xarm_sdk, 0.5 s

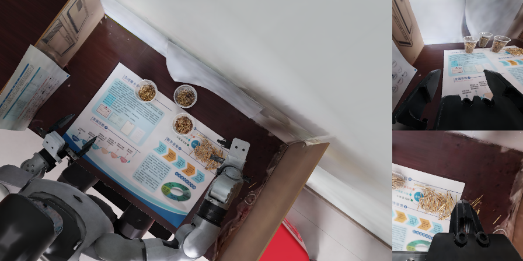R 345 -236 35, 33 15 -93, 30 -95 -4, 0. L 165 142 76, 94 -14 -30, -15 -99 -1, 81. Camera 288 -172 1187, 5 5 -100, 61 -80 -1
right.set_servo_cartesian([344.5, -235.8, 34.6, -177.3, -20.8, 16.6])
right.set_gripper_position(5)
left.set_servo_cartesian([165.4, 142.4, 76.5, -177.9, -72.3, -10.8])
left.set_gripper_position(850)

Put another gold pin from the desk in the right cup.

right.set_servo_cartesian([347.1, -232.8, 39.5, -176.5, -21.4, 16.6])
right.set_gripper_position(4)
left.set_servo_cartesian([165.4, 142.5, 76.4, -177.9, -72.3, -10.8])
